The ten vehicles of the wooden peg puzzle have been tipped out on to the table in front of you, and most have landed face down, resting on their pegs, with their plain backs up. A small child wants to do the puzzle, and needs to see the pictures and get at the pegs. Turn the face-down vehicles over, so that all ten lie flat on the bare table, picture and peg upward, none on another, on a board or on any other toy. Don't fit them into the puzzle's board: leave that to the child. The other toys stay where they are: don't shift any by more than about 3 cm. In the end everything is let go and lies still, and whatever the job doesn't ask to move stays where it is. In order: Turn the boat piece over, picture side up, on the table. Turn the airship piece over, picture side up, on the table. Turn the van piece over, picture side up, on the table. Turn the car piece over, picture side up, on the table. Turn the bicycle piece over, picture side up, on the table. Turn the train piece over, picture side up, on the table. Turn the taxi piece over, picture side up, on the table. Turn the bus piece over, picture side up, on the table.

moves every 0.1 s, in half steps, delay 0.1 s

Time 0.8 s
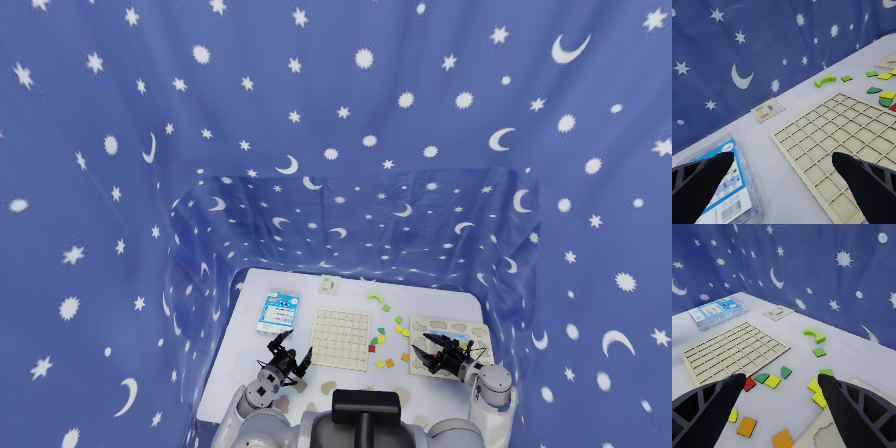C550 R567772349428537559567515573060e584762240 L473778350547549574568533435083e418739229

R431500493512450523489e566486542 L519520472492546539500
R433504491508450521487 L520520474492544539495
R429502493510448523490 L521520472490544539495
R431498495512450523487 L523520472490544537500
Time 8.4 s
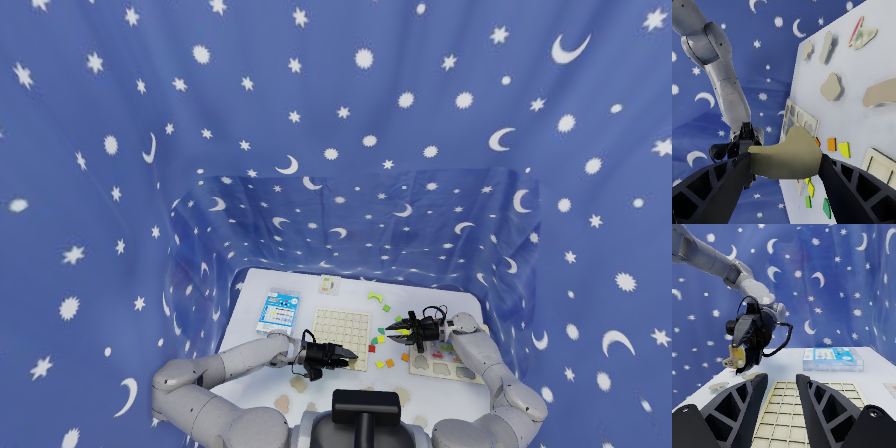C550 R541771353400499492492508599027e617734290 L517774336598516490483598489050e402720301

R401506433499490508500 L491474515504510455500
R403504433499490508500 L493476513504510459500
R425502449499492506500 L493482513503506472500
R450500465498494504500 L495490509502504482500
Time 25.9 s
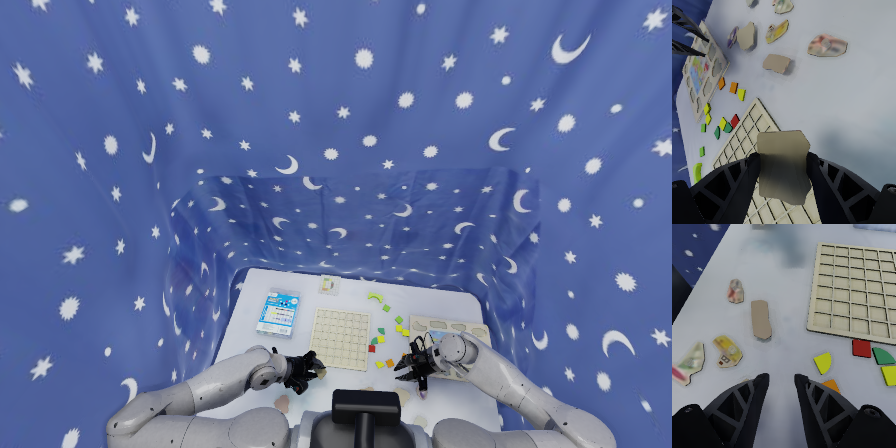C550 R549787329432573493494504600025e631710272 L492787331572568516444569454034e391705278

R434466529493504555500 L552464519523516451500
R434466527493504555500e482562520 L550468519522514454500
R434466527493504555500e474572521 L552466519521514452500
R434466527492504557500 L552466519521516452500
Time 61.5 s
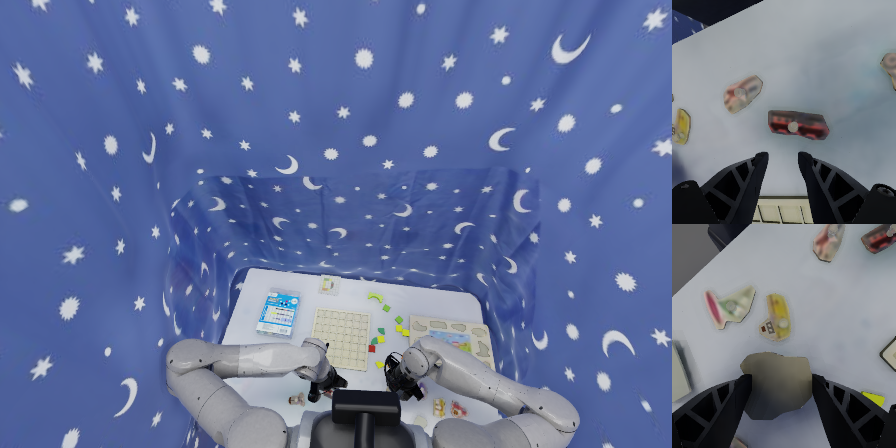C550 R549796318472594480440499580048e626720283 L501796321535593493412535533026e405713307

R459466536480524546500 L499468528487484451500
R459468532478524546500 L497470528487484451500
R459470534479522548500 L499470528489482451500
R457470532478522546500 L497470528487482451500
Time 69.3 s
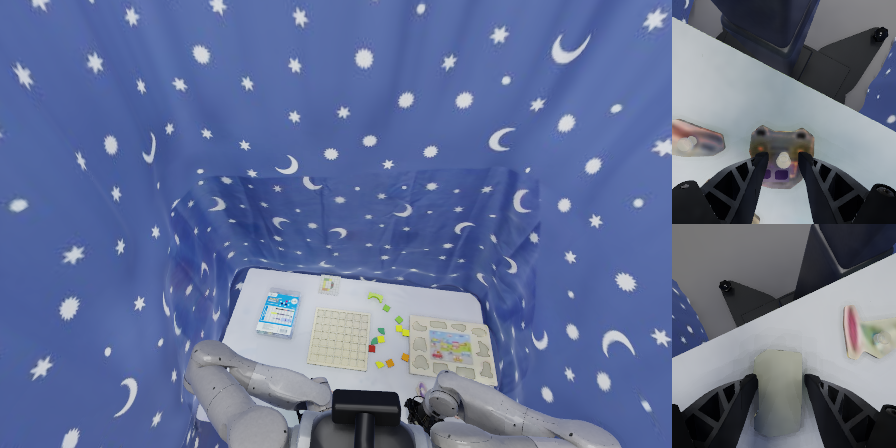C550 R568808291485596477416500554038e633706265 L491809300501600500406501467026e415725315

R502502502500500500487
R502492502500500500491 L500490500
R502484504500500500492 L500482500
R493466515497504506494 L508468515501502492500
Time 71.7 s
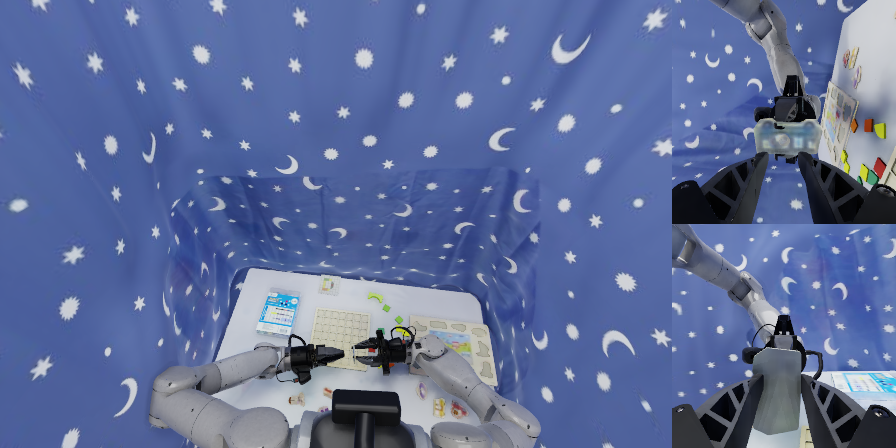C550 R515770339401487493492508599031e614743282 L508771340600495507506600492026e400721297

hold
hold
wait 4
L506500497500498502500
L510498495
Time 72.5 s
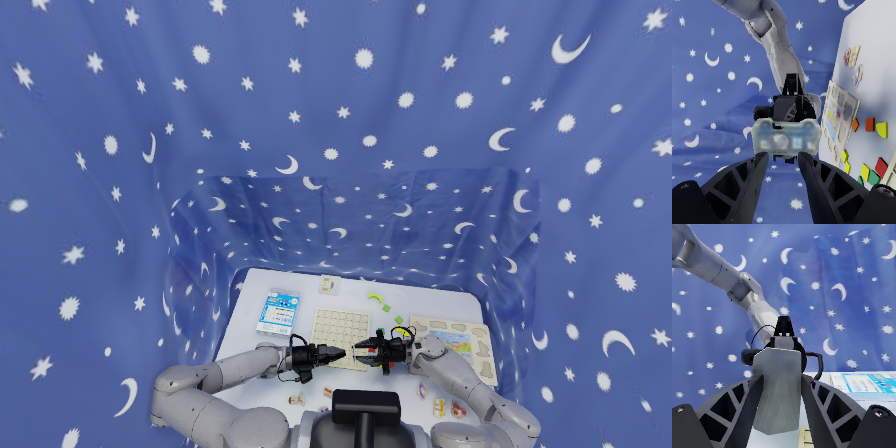C550 R515770339401487493492508599031e614743282 L509771340600496508505600492026e401721297

L515494490498498502500
L521496490498498504500
L523496490
L522496494500498502500
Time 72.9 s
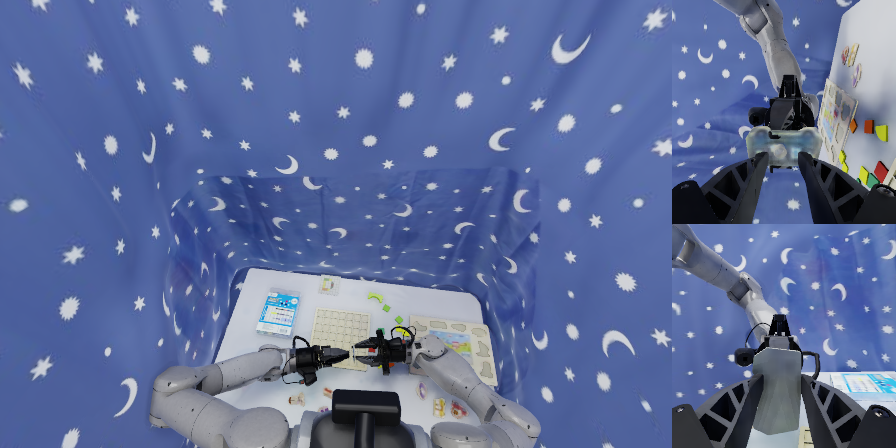C550 R515770339401487493492508599031e614743282 L512771338600498509503600491026e400721297

L516496498
L510496497
L504498500500500500494
L504498500500500500494
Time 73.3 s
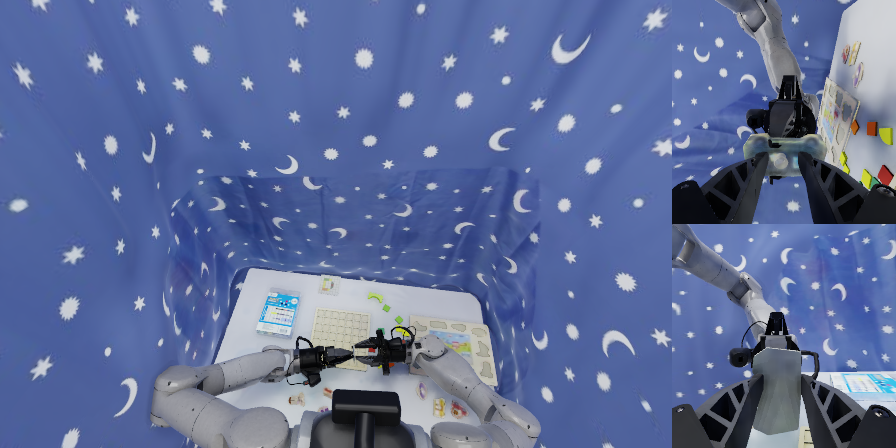C550 R515770339401487493492508599031e614743282 L514770338599499510502600491023e401721297

L502498498500500500487
L502498498500502500488
L500498500500502500491
L500500500500500500493
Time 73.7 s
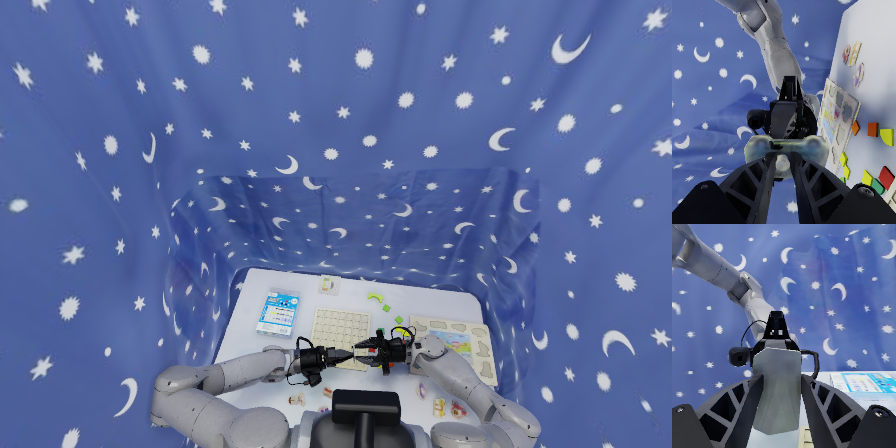C550 R515770339401487493492508599031e614743282 L515770338599499510502600491011e401721297

L500500500500500500495
L500500500500500500495
R500500500500500500518 L500500500500500500504
R502500500500500500518
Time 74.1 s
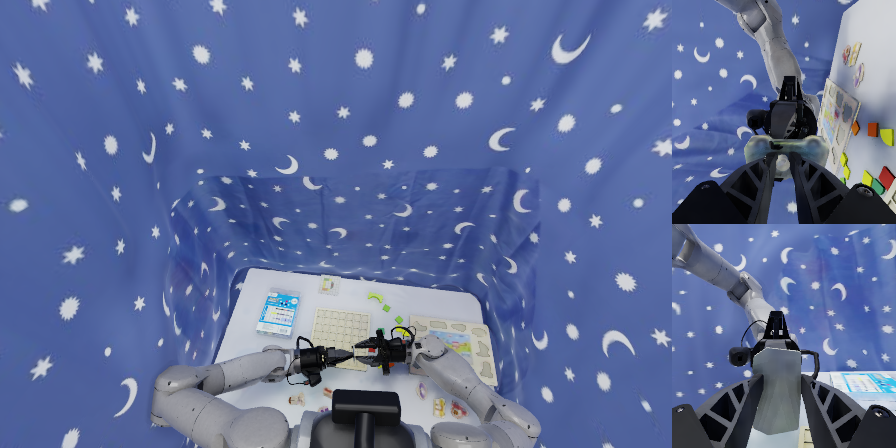C550 R515770339401487493492508599036e614743282 L515770338599499510502600491010e401721297

R515502505 L494502499500500502500
R527504507500500498490 L486504497500502504500
R561506528499500492492 L481514494502504520500
R591506543499500488500 L479522490503506534500
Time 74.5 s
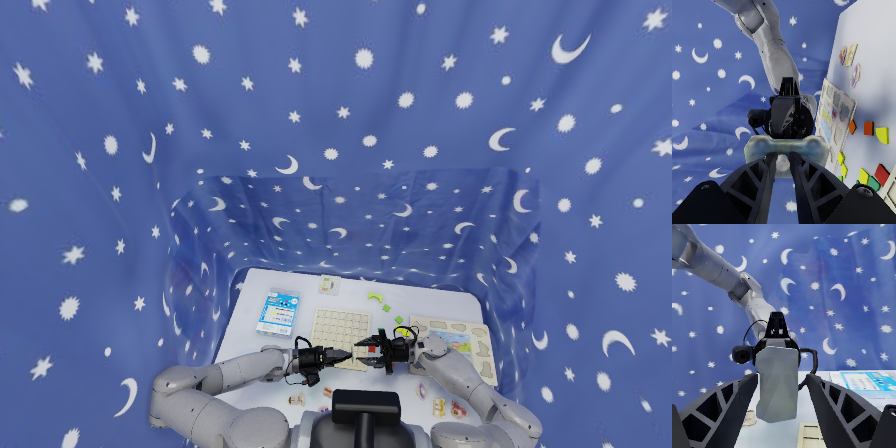C550 R521770340401488492491509599039e615741283 L512773338599506509494600492010e399719296

R608506560500502484490 L485524487504510544500
R611504562502502484494 L493532487505512554500
R583500552503502488491 L495530486505512556500
R556502537501502490493 L497528486505512556500
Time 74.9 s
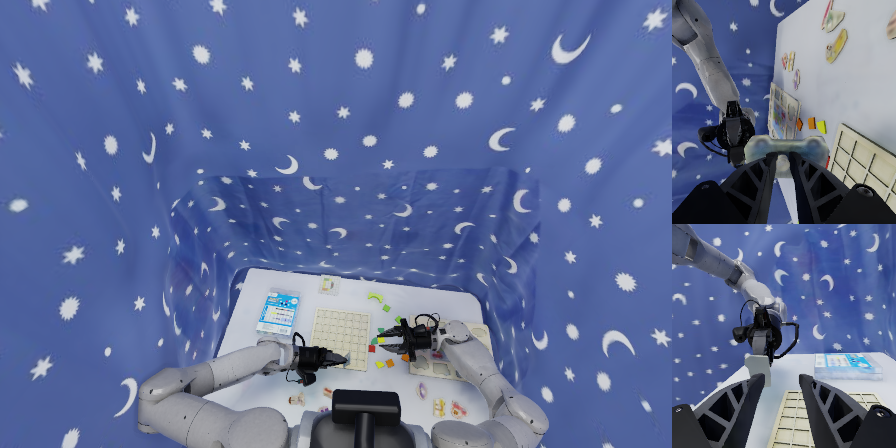C550 R541771351400498492492509599030e617737286 L509781335590544503456590496010e397713294

R526502518 L497530486505512556500
R509500507 L497528486507512554500
L495530486507512556500e524512544
L497530486505514556500e536520559
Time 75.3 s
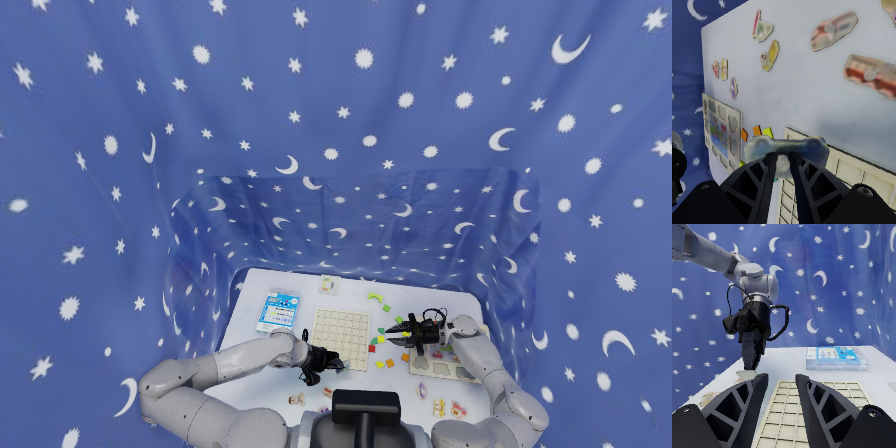C550 R544771353400500493493509599026e617736287 L506789333562578499422562505010e400712301

L499532486505514556500
L495534488506512558500
L495534488505512556500
Re505488508 L493536491505512554500
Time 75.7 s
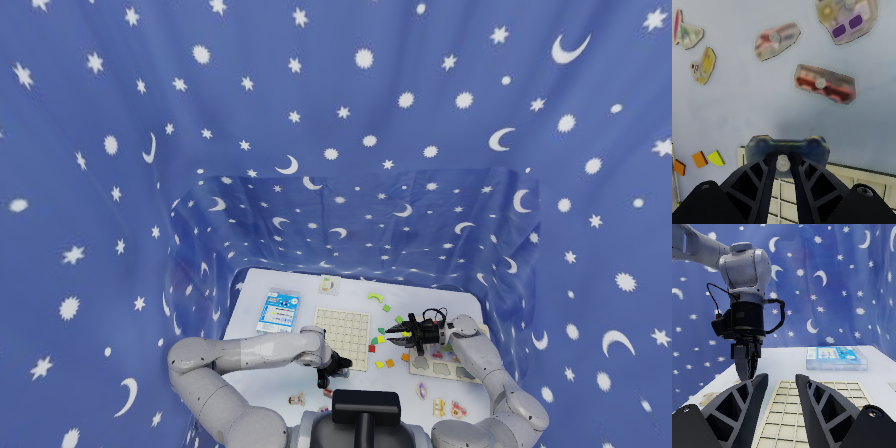C550 R544771353400501492493509599026e617736287 L505796330524597498404524514010e412715316

Re507486507 L493540493504508542500
L495542494503506530500
L496542498502502516500
L500540500
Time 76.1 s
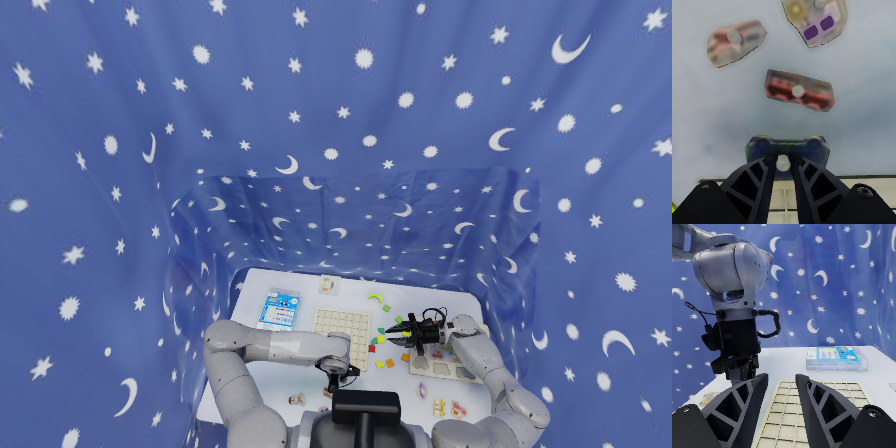C550 R544771353400501492492509599026e618734288 L504805329501600500402501519010e425718326

L498528500
L500516498e509490509
L500508500500500500516e509482511
L498502502500500502516
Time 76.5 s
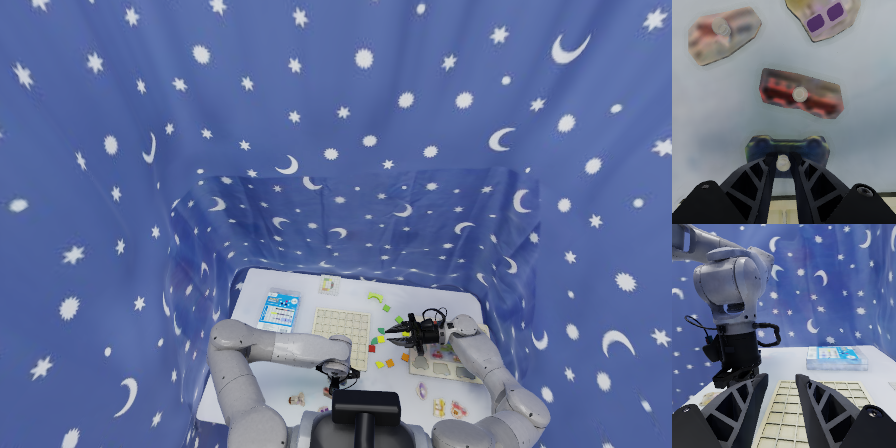C550 R544771353400501492492509599026e618734288 L504809329501600500402501519015e427719327

Re505488506 L500500500500500500511
Re505488506
hold
hold
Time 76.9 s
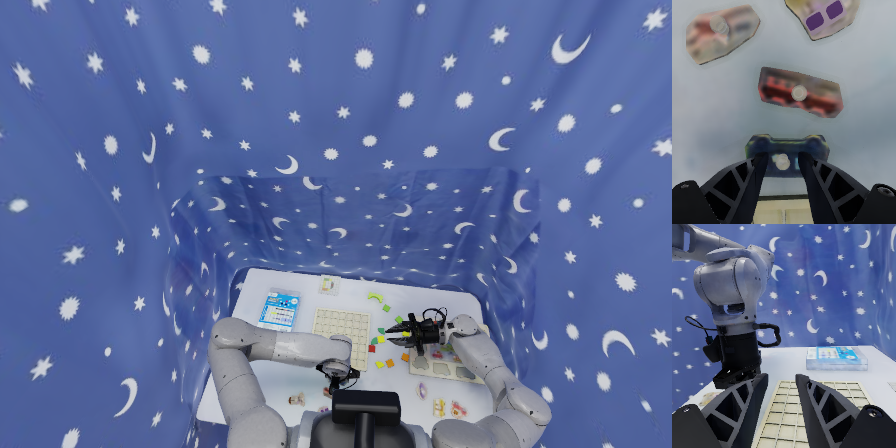C550 R545771353400501492492509599026e618733289 L504809329501600500402501519026e428718327

hold
L500492500
L500484500
L499456512
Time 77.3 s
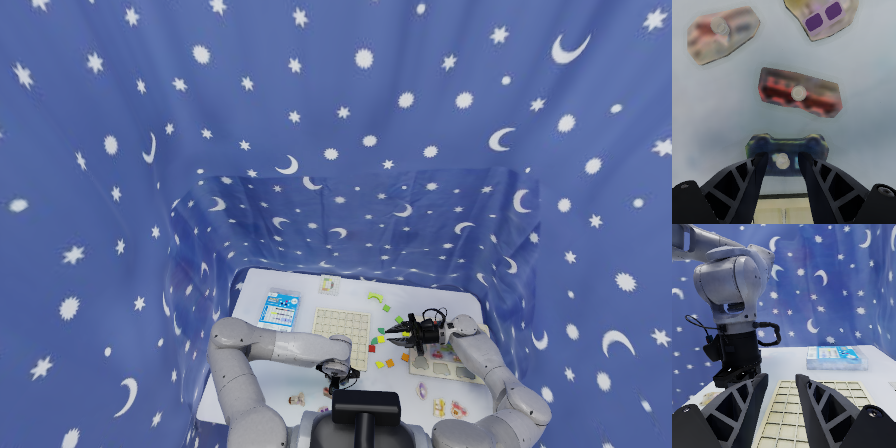C550 R544771353400501492492509599026e618733289 L504807329501600500402501519026e427716328

L498434524
L500418544e495440511
L497414553e497432510
L497434549
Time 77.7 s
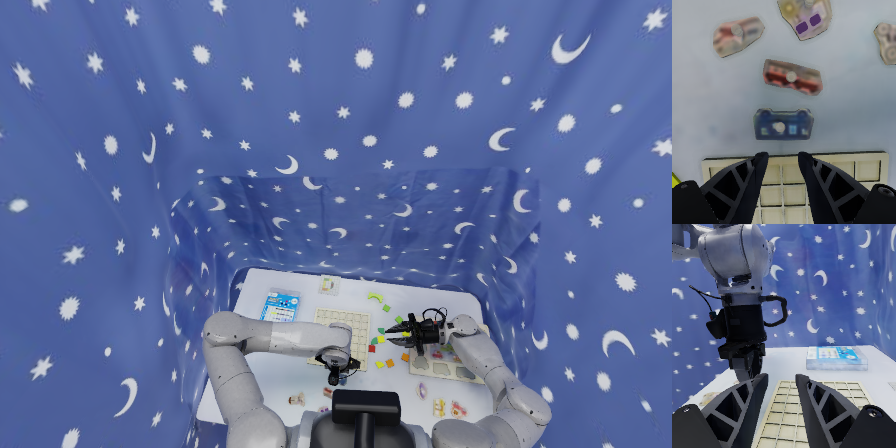C550 R544771353400501492492509599026e618733289 L503792336501600499402501519026e426708329

L497458534
L499480514
L501492508e504484504
Le504488504
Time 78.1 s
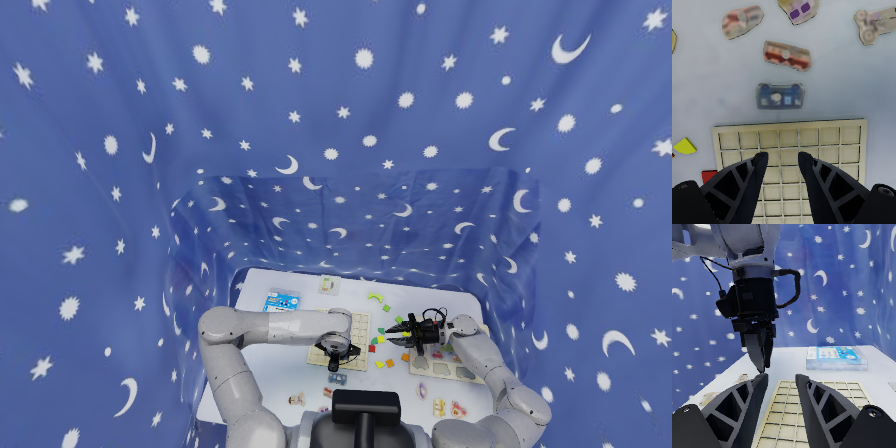C550 R544771353400501492492509599026e618733289 L503786340501600500402501519026e426703329

hold
hold
hold
hold
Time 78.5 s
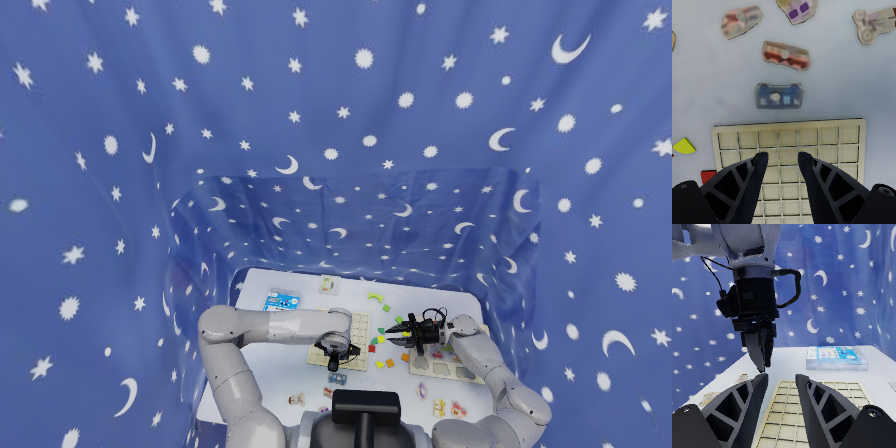C550 R544771353400501492492509599026e618733289 L503786341501600500402501519026e426702329

hold
hold
hold
hold
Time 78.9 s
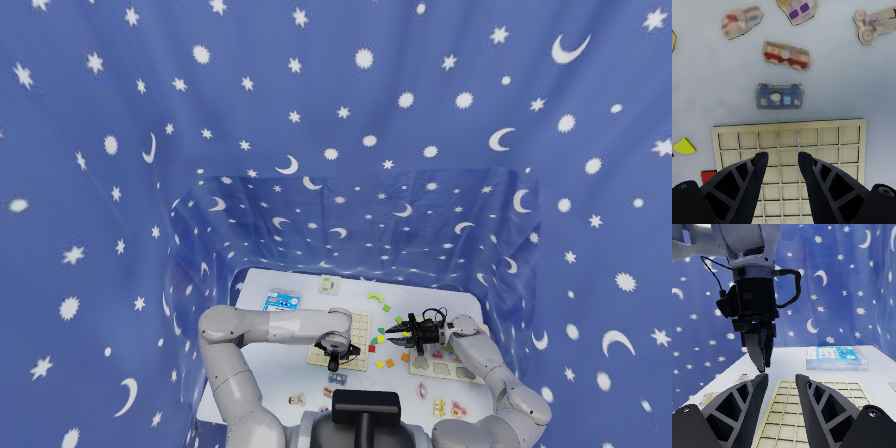C550 R544771353400501492492509599026e618733289 L503786340501600500402501519026e426702329

hold
hold
hold
hold
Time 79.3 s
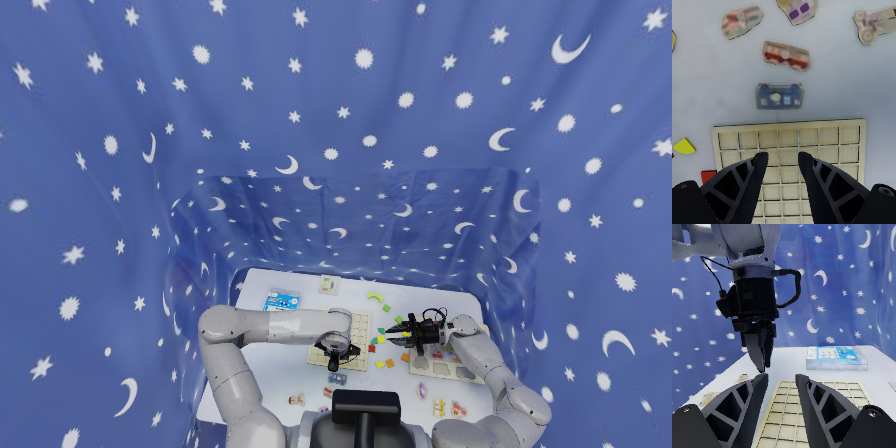C550 R544771353400501492492509599026e618733289 L503786340501600500402501519026e426702329

hold
hold
hold
hold
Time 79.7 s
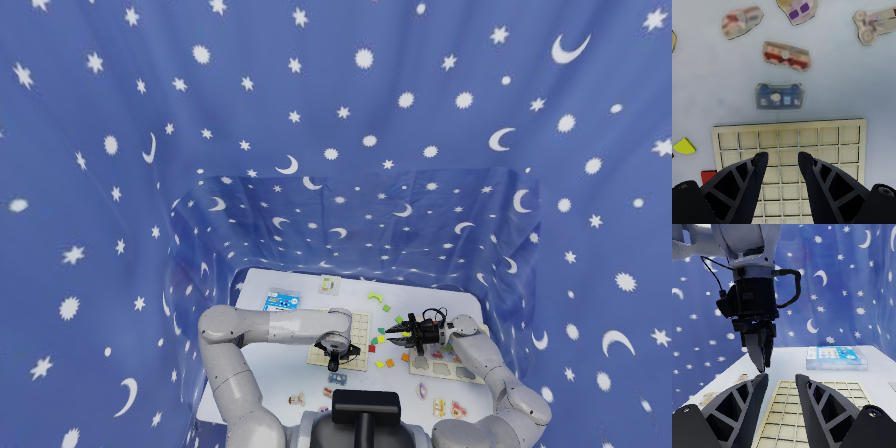C550 R544771353400501492492509599026e618733289 L503786340501600500402501519026e426702329

done
